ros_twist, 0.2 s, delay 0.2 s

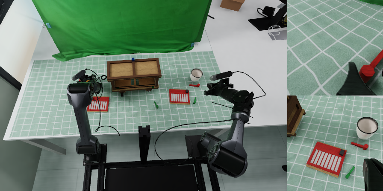R 262 -320 236, 72 19 -67, 25 -97 -1, 0. L 469 434 28, 58 64 -50, 74 -68 -1, 39. Camera -170 45 951, 48 -3 -88, -5 -100 1

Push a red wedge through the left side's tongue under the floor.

right_twist: {linear: {x: 0.000, y: 0.000, z: 0.000}, angular: {x: 0.00, y: 0.00, z: 0.00}}
right_gripper: {position: 0.000}
left_twist: {linear: {x: 0.001, y: -0.002, z: 0.001}, angular: {x: 0.00, y: 0.02, z: -0.04}}
left_gripper: {position: 0.035}
